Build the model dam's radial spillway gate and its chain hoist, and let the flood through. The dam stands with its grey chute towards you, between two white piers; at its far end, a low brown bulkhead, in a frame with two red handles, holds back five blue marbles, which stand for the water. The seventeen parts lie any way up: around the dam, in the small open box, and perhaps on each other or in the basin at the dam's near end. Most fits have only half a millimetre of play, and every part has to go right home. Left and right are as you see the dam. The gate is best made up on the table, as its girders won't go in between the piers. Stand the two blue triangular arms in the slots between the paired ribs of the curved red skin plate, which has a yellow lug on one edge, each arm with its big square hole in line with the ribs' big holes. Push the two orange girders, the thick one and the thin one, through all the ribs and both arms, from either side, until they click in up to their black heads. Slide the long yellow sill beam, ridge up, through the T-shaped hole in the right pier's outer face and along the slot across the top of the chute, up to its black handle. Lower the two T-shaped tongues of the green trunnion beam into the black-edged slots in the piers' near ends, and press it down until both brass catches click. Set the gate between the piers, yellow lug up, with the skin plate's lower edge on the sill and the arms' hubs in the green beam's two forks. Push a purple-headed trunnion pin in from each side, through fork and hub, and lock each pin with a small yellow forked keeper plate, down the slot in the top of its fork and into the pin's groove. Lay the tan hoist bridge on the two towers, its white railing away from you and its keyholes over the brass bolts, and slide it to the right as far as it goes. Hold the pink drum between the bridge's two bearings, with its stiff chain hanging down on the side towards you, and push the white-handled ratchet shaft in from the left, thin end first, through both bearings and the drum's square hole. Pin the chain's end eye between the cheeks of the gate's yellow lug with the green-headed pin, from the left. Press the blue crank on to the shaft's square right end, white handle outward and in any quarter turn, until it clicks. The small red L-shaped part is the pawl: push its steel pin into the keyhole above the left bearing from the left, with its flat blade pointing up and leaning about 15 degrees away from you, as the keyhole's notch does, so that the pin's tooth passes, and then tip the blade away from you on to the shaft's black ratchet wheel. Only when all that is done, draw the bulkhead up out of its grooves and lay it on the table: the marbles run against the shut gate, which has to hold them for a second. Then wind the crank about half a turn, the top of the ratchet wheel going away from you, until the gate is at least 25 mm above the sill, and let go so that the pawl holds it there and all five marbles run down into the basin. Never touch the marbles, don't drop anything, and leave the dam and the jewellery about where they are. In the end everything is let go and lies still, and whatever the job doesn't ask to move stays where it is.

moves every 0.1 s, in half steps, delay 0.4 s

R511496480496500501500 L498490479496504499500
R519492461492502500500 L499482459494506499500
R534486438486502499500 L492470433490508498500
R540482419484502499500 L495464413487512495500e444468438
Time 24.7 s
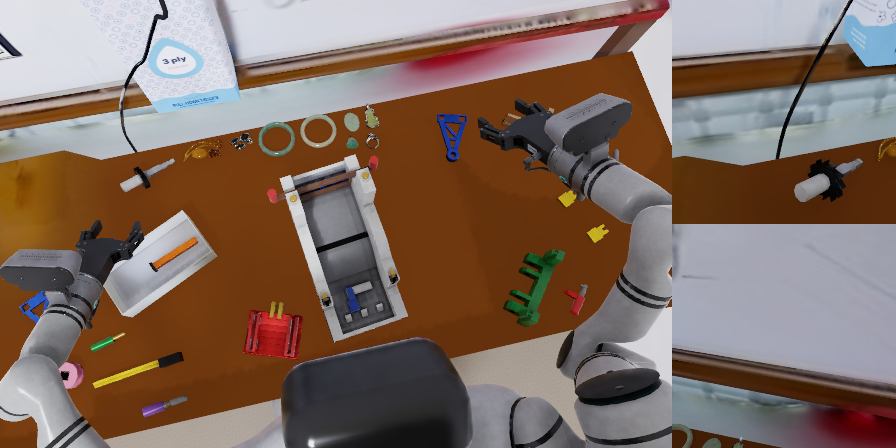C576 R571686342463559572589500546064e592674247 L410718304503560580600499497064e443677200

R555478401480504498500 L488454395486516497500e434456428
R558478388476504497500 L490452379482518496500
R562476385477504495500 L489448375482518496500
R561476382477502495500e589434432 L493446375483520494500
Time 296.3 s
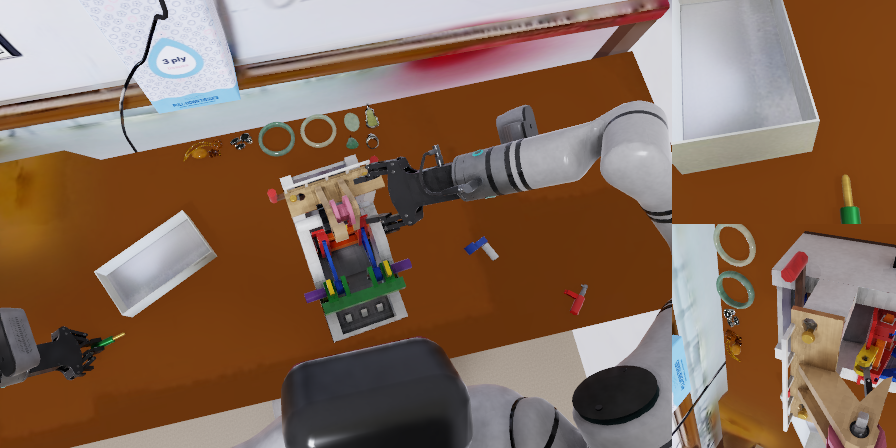C576 R516669301424565502531539413052e615641270 L399738254546586521545498411011e401644212

R493500505479516514500 L500476500
R484500507468522526500 L513466507
R480500508458526534500 L526462514506500501490
R480500508447526535500 L550462523512504503490
R479498510442524538500 L566464527511502505490
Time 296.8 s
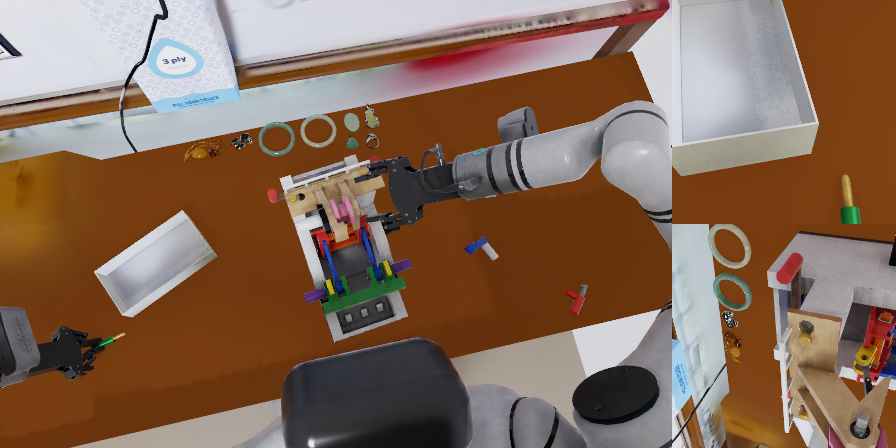C576 R516669302422563502526535410052e615642269 L399737254546586521545498411011e401643210

R477498509445520537500 L571466532511504505490
R478500507448516533500 L563468528511504505490
R478498507445512535500 L572464534513504505490
R478498507441510536500 L584462539515504505490
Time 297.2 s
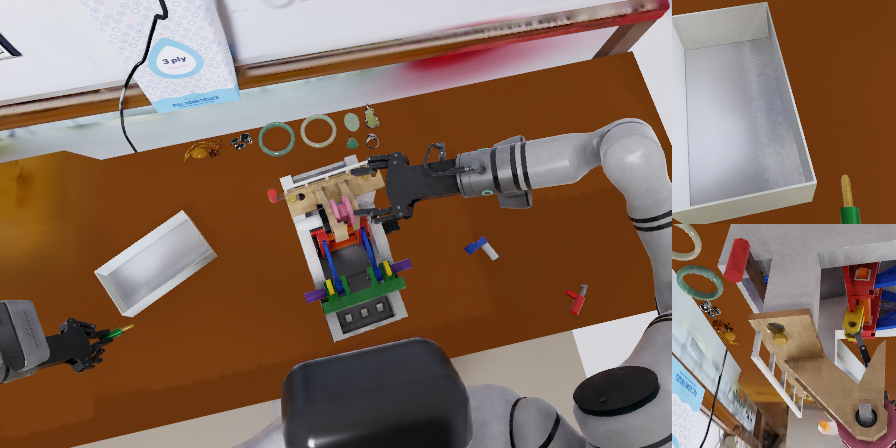C576 R513669304410544500504507400052e613651263 L408730258545586524544502410011e399639200

R480498508443506535500 L589460542515506505490e506502483
R480498506448504532500 L589460540515506505490e503506495
R481496504456500525500 L594458545517506506490
R483496502464498523500 L595460542515506507490
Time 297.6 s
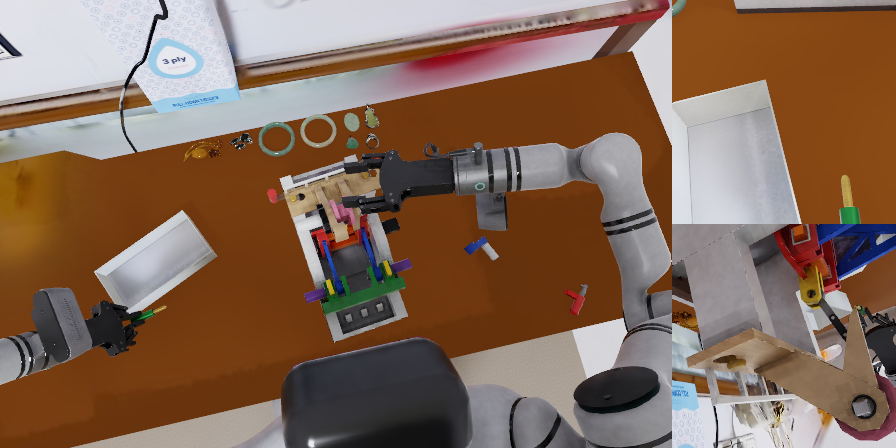C576 R509669307402520498495467406052e607660260 L424723266543585531542512410011e399636192

R487496503473498519500 L594460545517506508490
R490498500479498514500 L598460548517508508490
R494496499490498508500 L600464547517508508490
R497498497 L602466547519510508490e528568576
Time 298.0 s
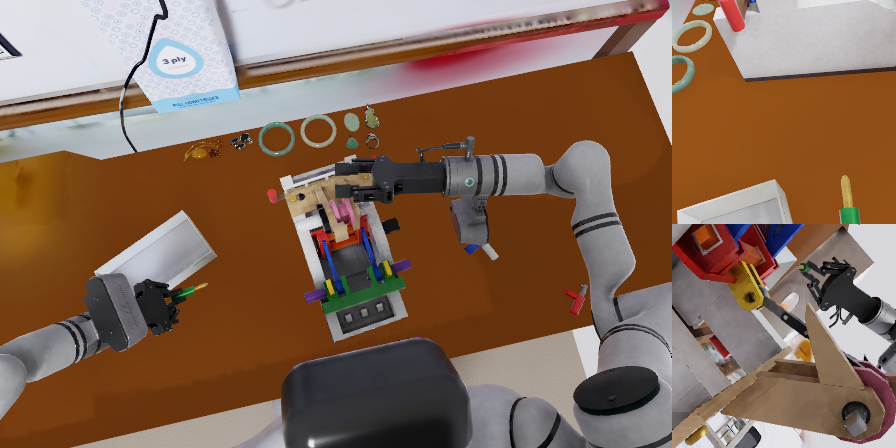C576 R506669309400500497502436423052e600665260 L443715275540583539540522411011e400637193

R497498497 L601472545517508508490e541574583
R498498500 L599476542515506507490
R498498500 L590482536513508507490
L581486530511506505490
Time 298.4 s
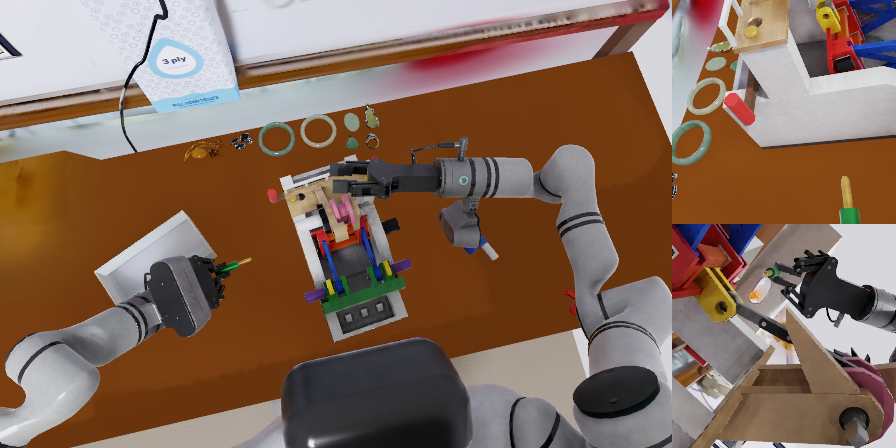C576 R505669309400492497508428431052e596666261 L462707284537580547536534413011e401643204

L567494523509504504490
L557498519507504504490
L542500515
L533500509
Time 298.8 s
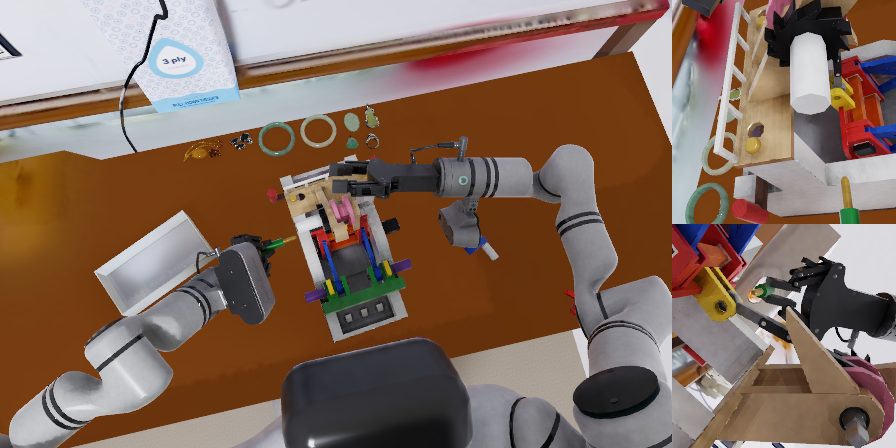C576 R505669309400491497509428431052e596666261 L480704293534577553531544416011e410655220

L518500504
L506500499
hold
Le505506495
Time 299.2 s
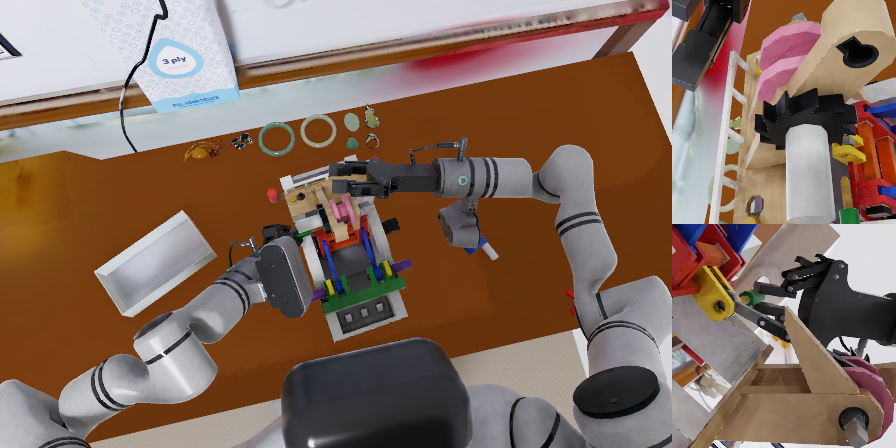C576 R505669309400491497509428431052e596666261 L490703297534576556529548418011e419661228

Le505506495
L496502499
hold
hold
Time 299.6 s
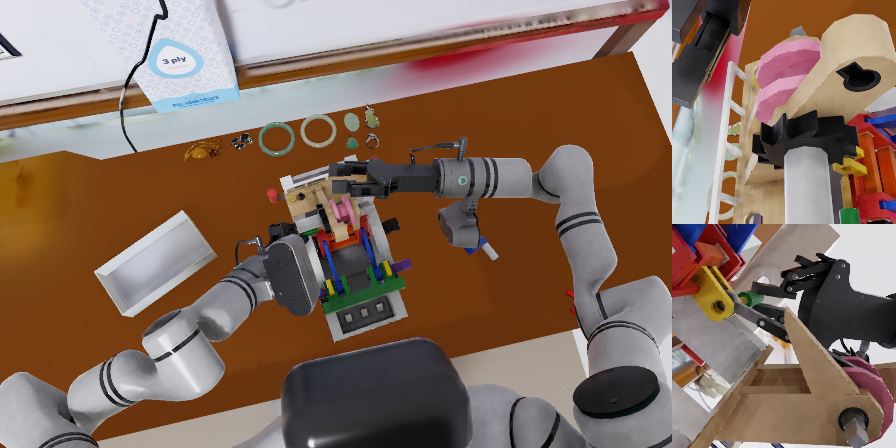C576 R505669309400491497509428431052e596666261 L492703297534576556528549417011e421661230

hold
hold
hold
L502500498
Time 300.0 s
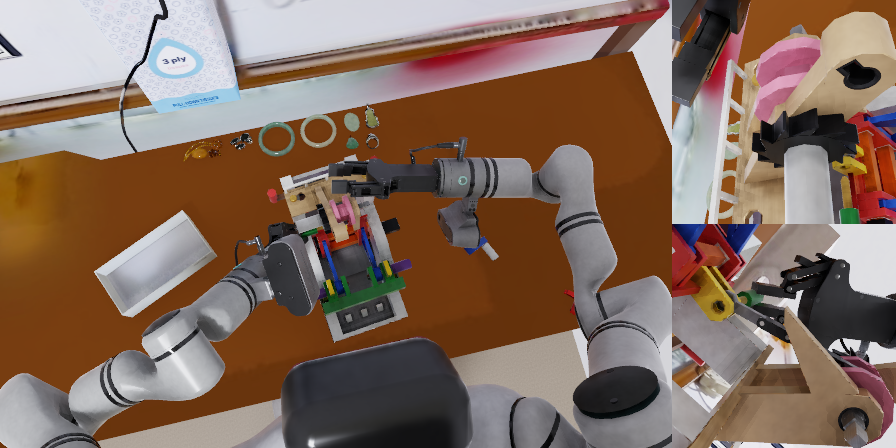C576 R505669309400491496509428431052e596666261 L492703297534576556529548417011e421662230

L504500499500502498490
L508500502
L505500503
L509500504
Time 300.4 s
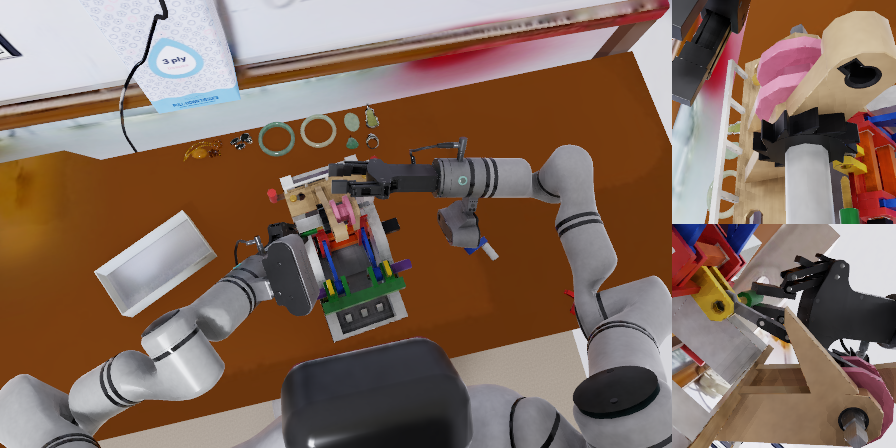C576 R505669309400491496509428431052e596666261 L492703297534576556529548417011e421662229

L510498502
L510500502
L510500502
L510500502
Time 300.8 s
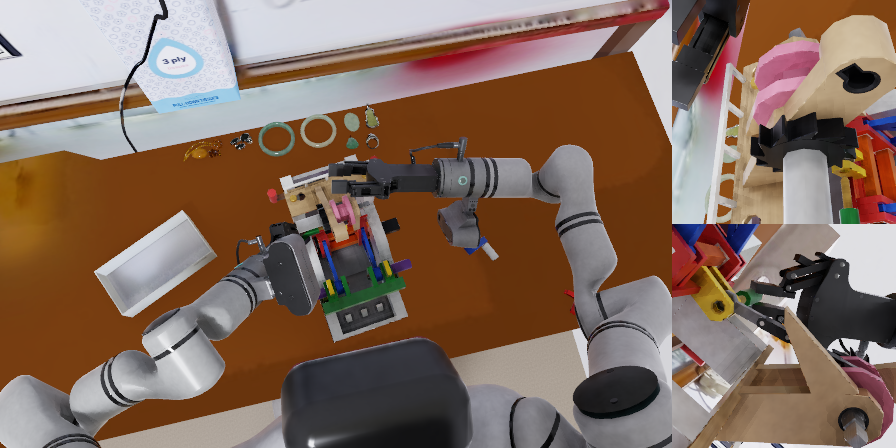C576 R505669309400491496509428431052e596666261 L493703297535575556529548417011e421662229

L510498502
L512498503
L514498503
L510500502
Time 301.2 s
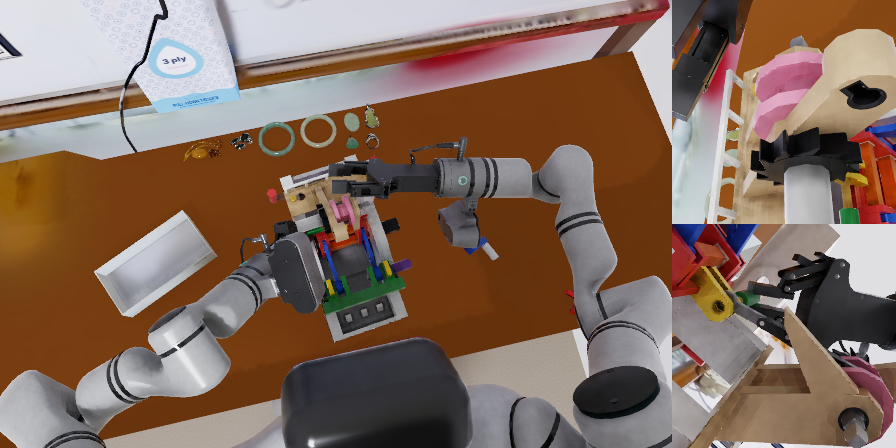C576 R505669309400491496509428431052e596666261 L494703298535575556529548417011e423663231

L506500501
hold
hold
hold
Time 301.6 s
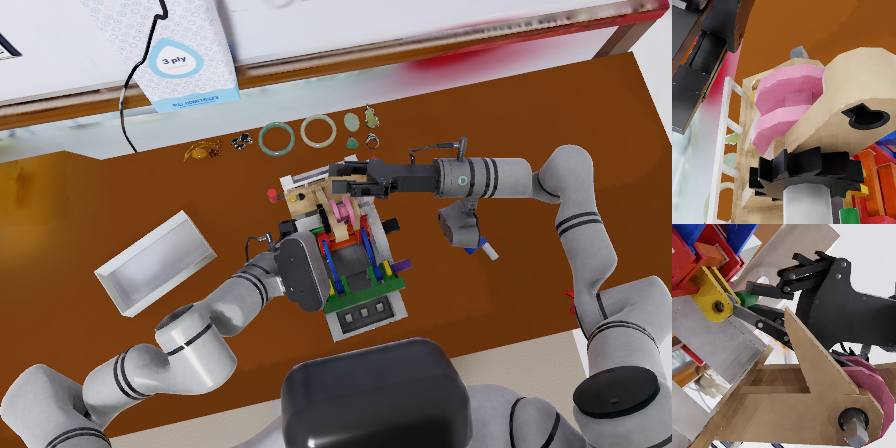C576 R505669309400491496509428431052e596666261 L496703298535576556529548417011e424663232

L506498501
L509498504500500502490
L510500502
L510500502
L508500502
L512500503
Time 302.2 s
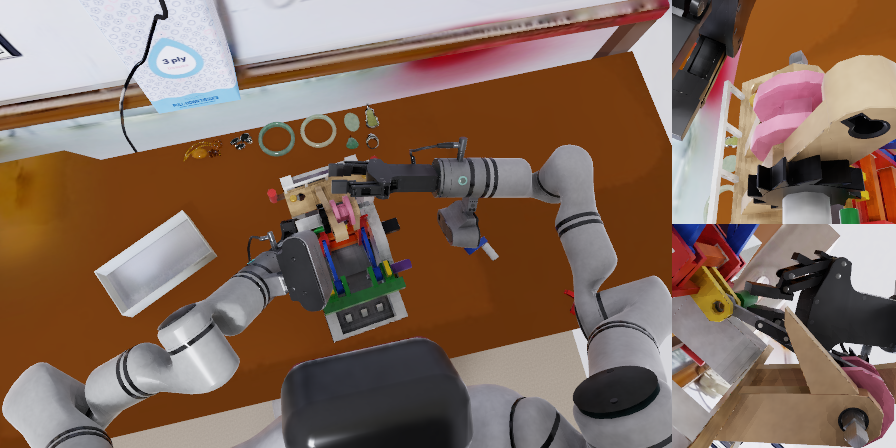C576 R505669309400491497509428431052e596666261 L497703299534576556528548417011e425663233

L512500503
L512498503
L506498501
L506498499
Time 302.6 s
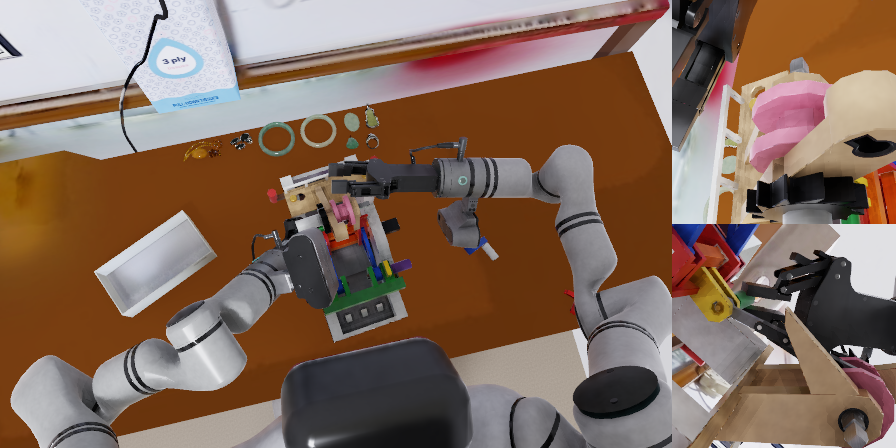C576 R505669309400491496509428431052e596666261 L498703299533576556528548417011e427663235

L506498499
L506498499
L506498499
L506498499
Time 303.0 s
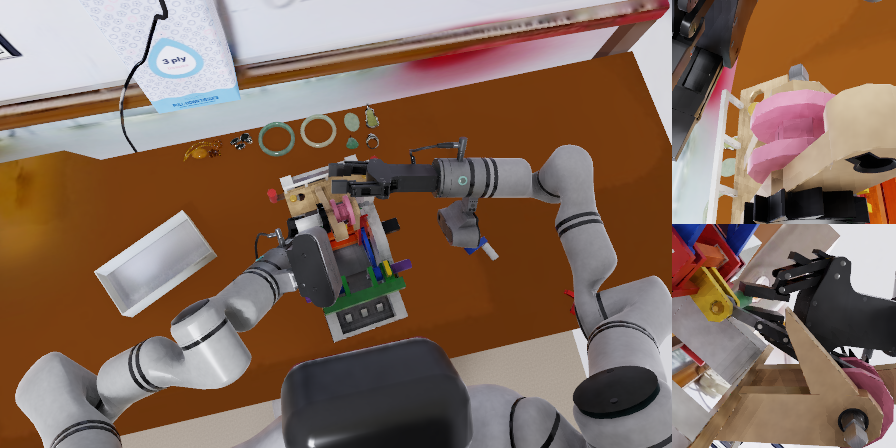C576 R505669309400491497509428431052e596666261 L499704300533576556528548417011e428663235

L506498499
L506498499
L506498499
L506498499
L506498499
L506498499
L506498499
L506498499500500498514
L506498499500500498507
L504498499
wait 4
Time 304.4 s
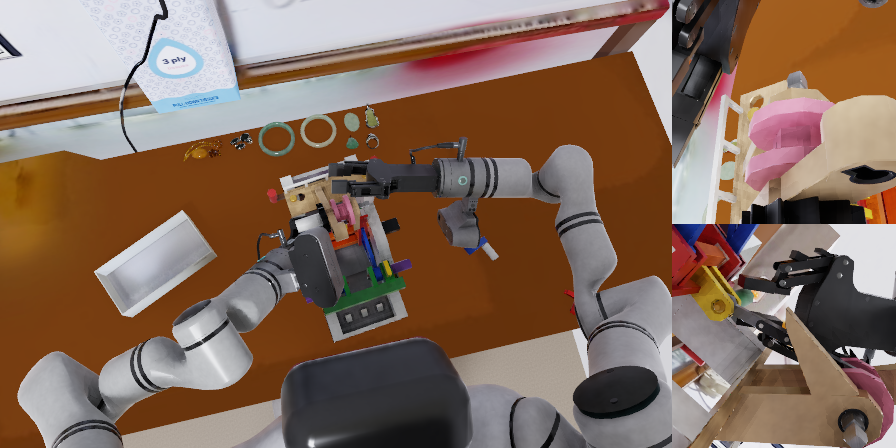C576 R505669309400491496509428431052e596666262 L500703300534576556529548417019e428664235

R510500510498500489500 L483500494
R520500523498500479500 L468500489
R539510535500498465500 L457504482
R551520538497498456500 L457508474500498502500
R566532537499500447500 L441530479500494508500
R576544535499500440500 L425550488501490513500
